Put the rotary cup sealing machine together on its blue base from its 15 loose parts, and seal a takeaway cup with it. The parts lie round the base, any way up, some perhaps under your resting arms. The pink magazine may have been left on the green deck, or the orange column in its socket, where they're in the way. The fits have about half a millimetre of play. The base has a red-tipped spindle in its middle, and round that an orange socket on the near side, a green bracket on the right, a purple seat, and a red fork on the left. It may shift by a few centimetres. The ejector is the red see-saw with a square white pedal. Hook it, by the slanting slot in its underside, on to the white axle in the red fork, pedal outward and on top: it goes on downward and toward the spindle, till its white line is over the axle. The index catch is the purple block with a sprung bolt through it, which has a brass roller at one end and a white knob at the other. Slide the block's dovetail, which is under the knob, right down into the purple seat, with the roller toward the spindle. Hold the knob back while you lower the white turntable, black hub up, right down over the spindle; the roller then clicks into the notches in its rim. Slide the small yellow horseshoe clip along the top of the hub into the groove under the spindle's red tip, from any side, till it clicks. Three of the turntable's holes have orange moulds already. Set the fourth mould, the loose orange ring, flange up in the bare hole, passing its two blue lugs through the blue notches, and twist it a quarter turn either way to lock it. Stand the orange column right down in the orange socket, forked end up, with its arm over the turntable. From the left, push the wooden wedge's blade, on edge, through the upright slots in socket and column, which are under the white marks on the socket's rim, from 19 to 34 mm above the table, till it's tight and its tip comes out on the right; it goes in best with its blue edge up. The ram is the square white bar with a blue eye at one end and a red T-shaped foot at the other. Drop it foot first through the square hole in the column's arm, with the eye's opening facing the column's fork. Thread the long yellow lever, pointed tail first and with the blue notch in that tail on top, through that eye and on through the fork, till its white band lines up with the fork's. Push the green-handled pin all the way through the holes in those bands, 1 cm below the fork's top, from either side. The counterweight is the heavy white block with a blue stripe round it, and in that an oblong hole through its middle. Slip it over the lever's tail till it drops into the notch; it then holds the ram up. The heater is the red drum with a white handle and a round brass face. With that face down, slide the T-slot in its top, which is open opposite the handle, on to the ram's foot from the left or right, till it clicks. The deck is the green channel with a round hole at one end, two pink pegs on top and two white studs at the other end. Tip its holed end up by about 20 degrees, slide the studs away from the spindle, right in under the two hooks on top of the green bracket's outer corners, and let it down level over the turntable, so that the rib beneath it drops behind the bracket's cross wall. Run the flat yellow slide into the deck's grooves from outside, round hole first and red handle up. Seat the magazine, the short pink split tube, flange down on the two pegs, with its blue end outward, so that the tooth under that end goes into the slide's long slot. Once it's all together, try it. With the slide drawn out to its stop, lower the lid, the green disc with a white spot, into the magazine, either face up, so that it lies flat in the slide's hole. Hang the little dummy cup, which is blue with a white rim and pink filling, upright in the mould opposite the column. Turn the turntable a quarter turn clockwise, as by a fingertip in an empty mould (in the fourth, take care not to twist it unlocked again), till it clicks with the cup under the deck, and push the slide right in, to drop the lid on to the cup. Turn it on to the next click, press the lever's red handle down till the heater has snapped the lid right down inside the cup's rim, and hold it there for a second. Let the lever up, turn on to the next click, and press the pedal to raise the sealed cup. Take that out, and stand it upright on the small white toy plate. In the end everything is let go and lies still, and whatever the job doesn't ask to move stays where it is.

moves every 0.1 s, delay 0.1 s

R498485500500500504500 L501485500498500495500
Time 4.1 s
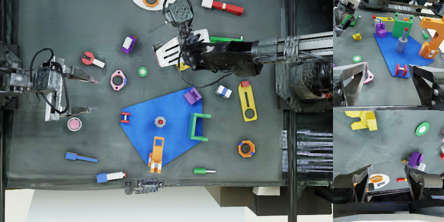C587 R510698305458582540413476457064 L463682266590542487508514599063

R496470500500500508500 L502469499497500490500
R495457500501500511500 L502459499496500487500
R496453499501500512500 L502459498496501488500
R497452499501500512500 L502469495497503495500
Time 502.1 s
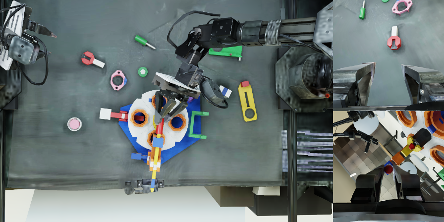C587 R505671246459524412566575490016 L436682300556583502540471587040

L502505487497506504500
L502505487496505504500
L516502484496505500494
L531499481495504497494
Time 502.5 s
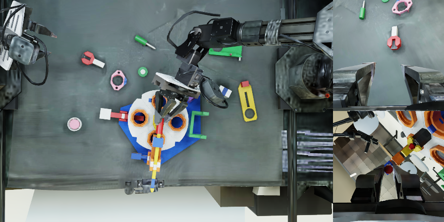C587 R505671246459524412566575490016 L436682300557582502540471587038

L542497478495504495500
L546494475495504493500
L546494472495503492500
L545494470495503493500
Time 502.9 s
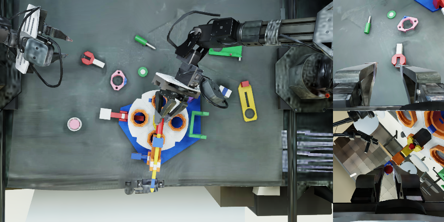C587 R505671246459524412566575490016 L450681296565576501535469589034

L544494466495504493493
L543495462495504492493
L543496459495504492495
L530498466496505496500
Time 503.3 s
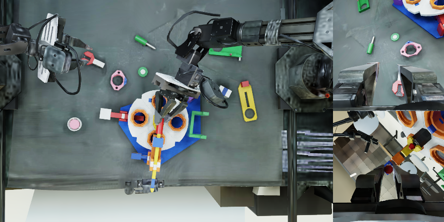C587 R505671246459524412566575490016 L463679290573568500529469591027

L527499463496505496500
L529499459494504494500
L534498449494505492500
L525498457496506495500
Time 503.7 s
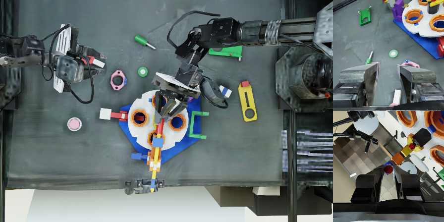C587 R505671246459524412566575490016 L472679284579562499525470592027

L522500455495506496493
L523500451494505495493
L526500441493506493500
L519501449494506495500
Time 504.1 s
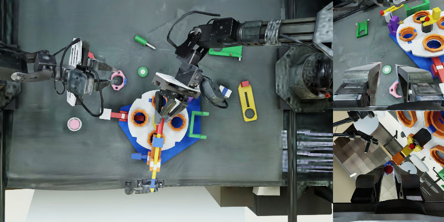C587 R505671246459524412566575490016 L479678275584555497521472594020

L517501449494506494500
L517502445494506493500
L518501438494506492500
L514502433493507492492
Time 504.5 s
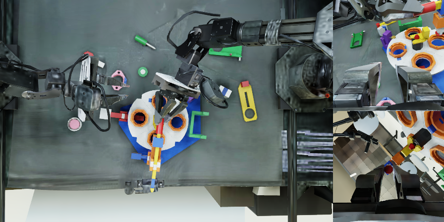C587 R505671246459524412566575490016 L484678267588548496518475595020

L510503432492507491492
L507503433492507491495
L503503431492508491500
L499504430491508491500
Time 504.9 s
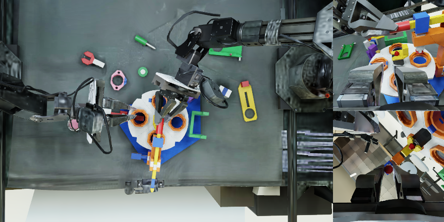C587 R505671246459524412566575490016 L489679252593535493514480597012

L496504430491508492500
L491504429492509491495
L488504429491509491495
L485504430491510491500
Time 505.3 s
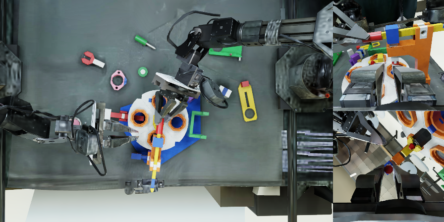C587 R505671246459524412566575490016 L489680240597524490513486598007

L480505431491510491500
L477505432491511491500
L475506434492512492500
L479508436492512492495
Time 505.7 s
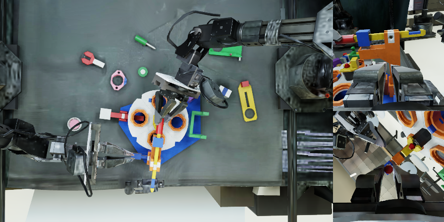C587 R505671246459524412566575490016 L485681225598509485516493598005

L482509435492511492495
L497513442493510495500
L508516449495510498500
L519518459497509500500
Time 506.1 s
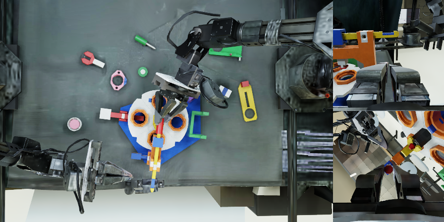C587 R505671246459524412566575490016 L487684213598500481519497598000

L524519466498508501500
L516514469498508501500
L504508473498507501500
L496504475498506501500
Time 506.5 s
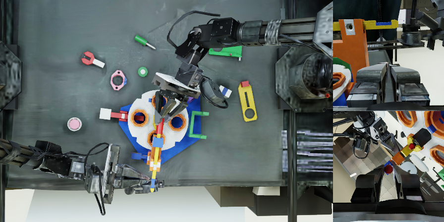C587 R505671246459524412566575490016 L497688212598499481519497598000

L493504478498506502500
L494503480498505502500
L495504482498505502500
L495503482498505501500
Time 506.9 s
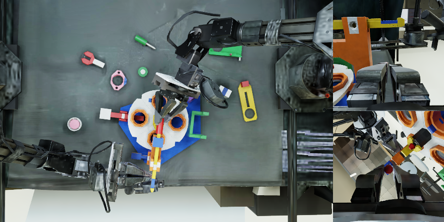C587 R505671246459524412566575490016 L499689214599500483517497598000

L495502482498505501500
L495502481498505501500
L495502481498505501500
L495502481498505501500
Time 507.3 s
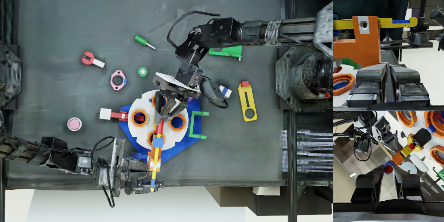C587 R505671246459524412566575490016 L501689217599500486514497599000

L493502478498506501500
L495502481497505501500
L496502483497505501500
L497502484498504501500
L498502487498504501500
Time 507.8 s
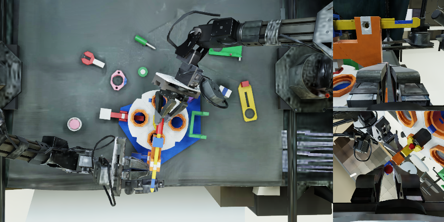C587 R505671246459524412566575490016 L501688218599499486514497599000

L499502489498503501500
L500503491498503501500
L500503491498502501500
L499503490498502501500
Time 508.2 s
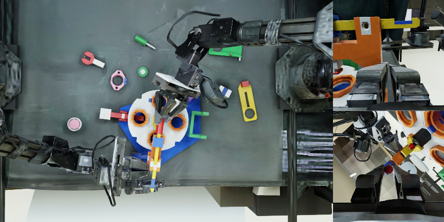C587 R505671246459524412566575490016 L501688218599499485515497599000

L499503490498502501500
L499503490497502502500
L499502490497502502500
L499504491498502502500
L499502490498502501500
L499503490498502502500
L499503490498502502500
L499502490497502501500
L499503491497502501500
L499503491498502501500
L499502490498502501500
L499502490498502501500
L499502490498502501500
L499503491498502501500
L499502490497502501500
L499502490497502501500
L499502490498502501500
L499502490498502501500
L499503491498502501500
L499502490497502501500
L499502490497502501500
L499502490498502501500
L499503491498502501500
L499503491498502501500
L499502490498502501500
L499503491498502501500
L499502490497502501500
L499503491498502502500
L499502490498502501500
L499502490498502501500
L499503491498502501500
L499503491498502502500
L499503491498502502500
L499502490497502501500
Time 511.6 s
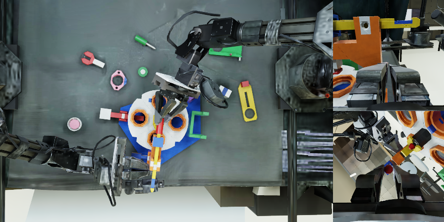C587 R505671246459524412566575490016 L501689218599499485515497599000

L499503491498502501500
L499502490498502501500
L499502490498502501500
L499502490498502501500
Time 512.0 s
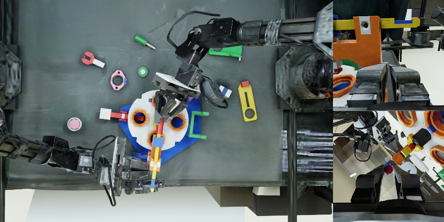C587 R505671246459524412566575490016 L501689218599499485515497599000

L499503491498502501500
L499503491498502501500
L499502491498502501500
L498502491498503501500
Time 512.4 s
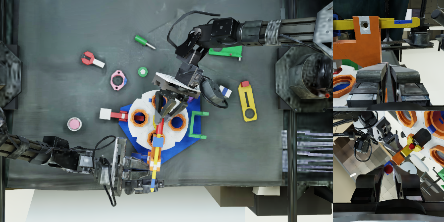C587 R505671246459524412566575490016 L501689218599499485515497599000

L498503491498502501500
L498503491498502501500
L498502491498502501500
L498502491498502501500
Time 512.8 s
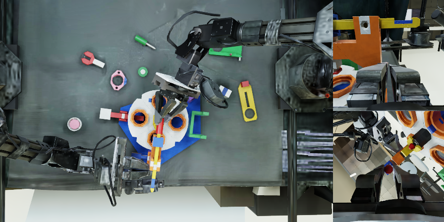C587 R505671246459524412566575490016 L501689218599499485515497599000

L498502491498502501500
L498502491498502501500
L498502491498502501500
L498501491
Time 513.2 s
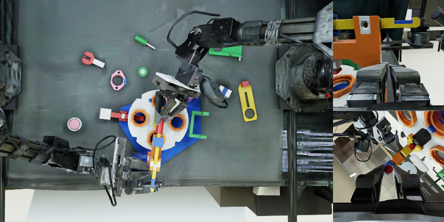C587 R505671246459524412566575490016 L502689217599499486514498599000

L497501492
L497501493
L497501493
L497501493
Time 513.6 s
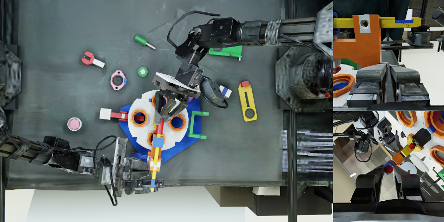C587 R505671246459524412566575490016 L502689217599500486514499599000

L497501493
L497501493
L497501493
L497501493
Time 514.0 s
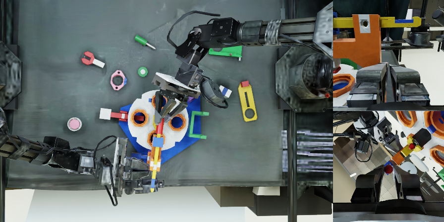C587 R505671246459524412566575490016 L502689217599500486514499599000

L497500493
L497500493
L497500495
L497499494
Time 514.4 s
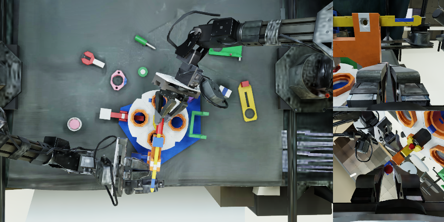C587 R505671246459524412566575490016 L502689217599500486514499599000

L497499494
L497500494
L497499494
L497499494
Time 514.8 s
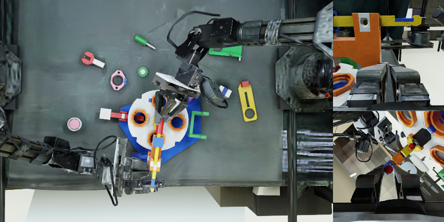C587 R505671246459524412566575490016 L502689217599500486514499599000

L497499493
L497499494
L497499495
L497499494
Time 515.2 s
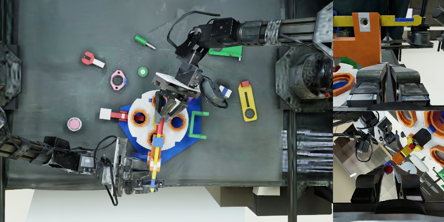C587 R505671246459524412566575490016 L502689217599500486514499599000

L497499494
L497499494
L497499494
L497499494
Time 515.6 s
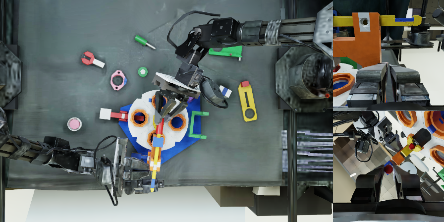C587 R505671246459524412566575490016 L502689217599500485515499599000

L497499494
L497499494
L497499495
L497499495
L497499495
L498499496
L498499496
L498499496
L498499496
L498499496
L498500497
L499499498
L499499499
hold
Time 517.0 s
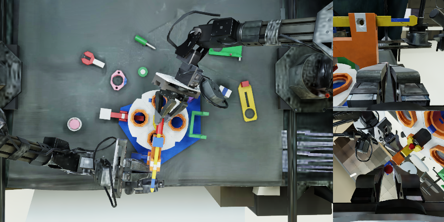C587 R505671246459524412566575490016 L501689216599500484516499599000

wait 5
R500501502 L485500501
R499501504 L470501501
R499500504 L473500500
R499500505 L475491499
R499501506 L476486504
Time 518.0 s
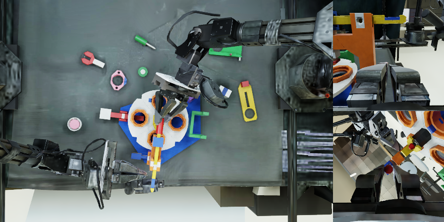C587 R505671246460524412566575490016 L493689215599500484516499599000

R499500507 L483472503501498500500
R499500505 L490464500501497500500
R499500505 L496467502
R499500505 L499468502
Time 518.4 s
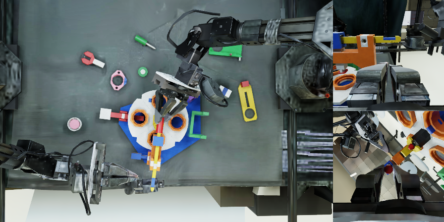C587 R505671247460524412566575490016 L489680215599499486514499599000

R499500505 L500465502
R499500505 L501460501501499501500
R499500504 L501458501
R499500504 L500455500
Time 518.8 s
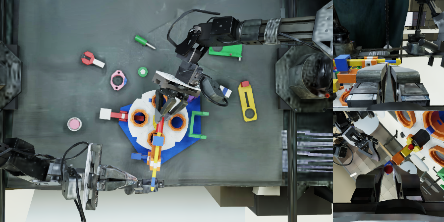C587 R505671247460524412566575490016 L489666216599501488512498599000

R498500503 L499455499499501500500
R499500503 L499455500499502500500
R499500503 L501456503499503500500
R498500503 L502461504
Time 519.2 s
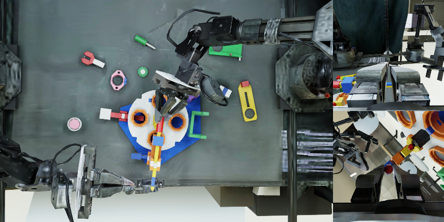C587 R505671247460524412566575490016 L488651216599501485515498599000

R499500502 L512466514501502501500
R498499503 L520470522503502502500
R498500503 L522476524503501502500
R499500503 L523480527504500502500
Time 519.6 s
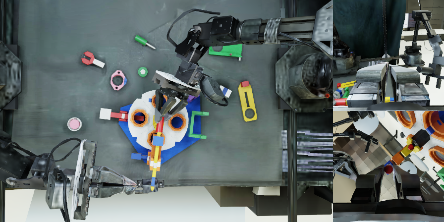C587 R505671247460524412566575490016 L492641221598504483517497598000

R499500503 L524482528505501502500
R499500503 L526482532506501502500
R499500503 L525482536507501502500
R499500502 L522482537507502502500
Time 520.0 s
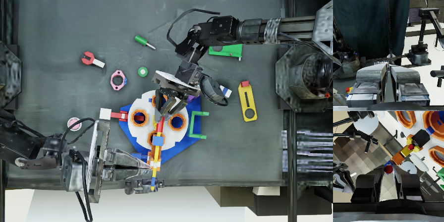C587 R505671247460524412566575490016 L498637229598508482519492598000

R499500503 L520482537507502502500
R499500502 L517482539508501502500
R499500502 L514482540508501502500
R499500502 L512482541508501502500
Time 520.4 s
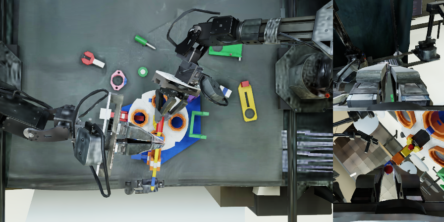C587 R505671247460524412566575490016 L504632242597514480522484596000

R499501502 L510486543509501503500
R499500502 L508489544509501504500
L506490541508501504500
L506501540508500506514
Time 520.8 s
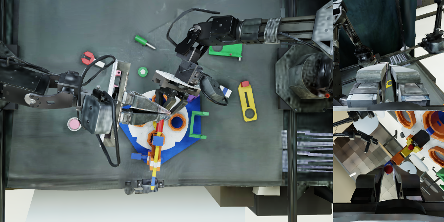C587 R505671247460524412566575491016 L506629256596521480525476594000

L506510539509501508507
L505513535507501508500
L505519533505500510500
L505526532504500511505
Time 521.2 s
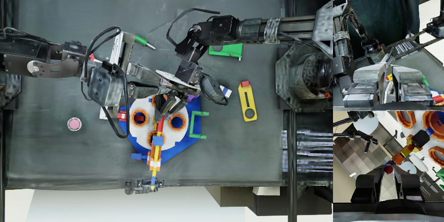C587 R505671247460524412566575491016 L507632268593531481529469591004

L505531533505500512505
L503533534504500513508
L500532534504500513506
L498532534504501513500
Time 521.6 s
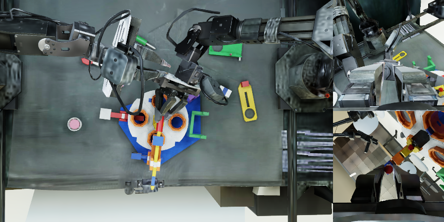C587 R505671247460524412566575491016 L506642278587545482534469589012

L497531534503501513505
L494531534502500513505
L493531534502500513500
L490530534501501513506
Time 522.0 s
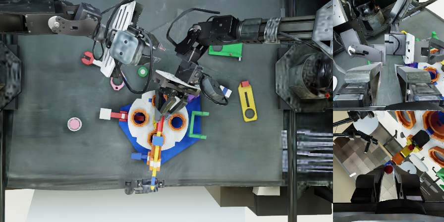C587 R505671247460524412566575491016 L504652288579559483540472587018

L488530534500501513505
L487528533499500513500
L484527532499500513506
L482527532498501513506
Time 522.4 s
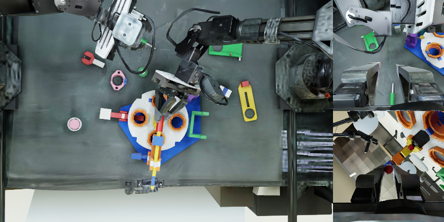C587 R505671247460524412566575491016 L498662298568571482546478586024

L481527532498501513500
L479525531497501512506
L477525529496501512505
L476524528496501512500
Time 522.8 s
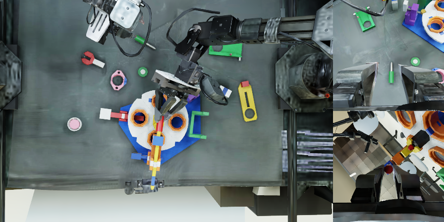C587 R505671247460524412566575491016 L491671307556580479550487586032

L478527526495500512500
L479532523495501512500
L487523516496501508500
L498527508497500504500
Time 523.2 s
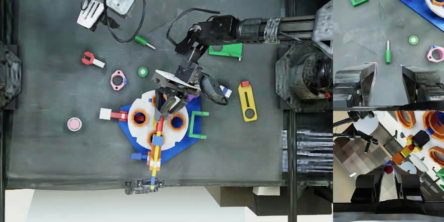C587 R505671247460524412566575491016 L483680314544586474552499585033

L506532502
L506527500
L505527496
L506527493
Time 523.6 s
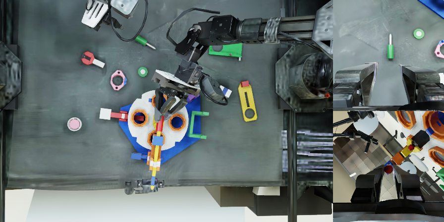C587 R505671247460524412566575491016 L484688316544586474552499585033

L506528492498500502500
L504523493498500502500
L504520493
L503517494
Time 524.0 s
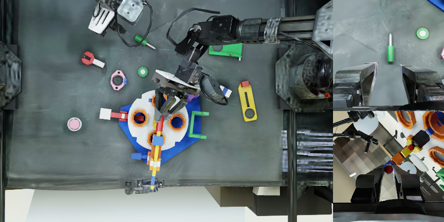C587 R505671247460524412566575491016 L486694315543586474552500585033

L503515494
L502514495
L501514495
L501514495
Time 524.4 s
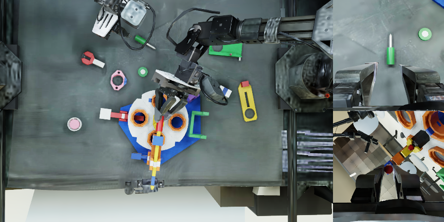C587 R505671248460524412566575491016 L488698314543586474552500585033

L501514495
L500511495
L499507496
L499506497
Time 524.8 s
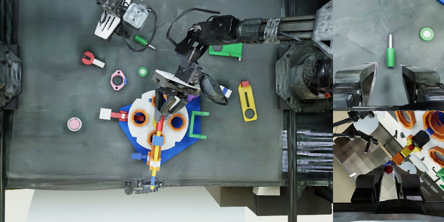C587 R505671248460524412566575491016 L489700313543586474552500585033

L499506497
L499505497
L499505497
L498505496
L498505497
L498505497
L498504497
L498505497
L498505497
L498505497
L501511495
L504517494
L506520493
L505519492
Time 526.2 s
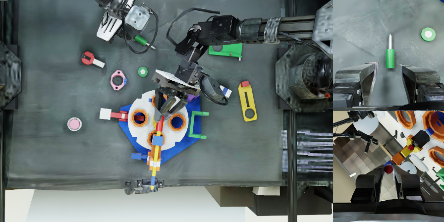C587 R505671248460524412566575491016 L490704312543587474552500585033

L505515494
L504510496
L504509497
L504509497
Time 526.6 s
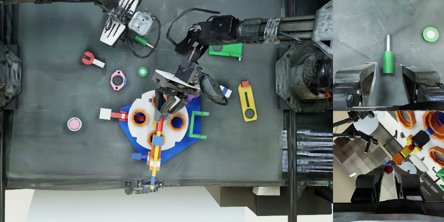C587 R505671248460524412566575491016 L491707311542587473552501585033

L505509497
L506508496
L506508497
L505505498
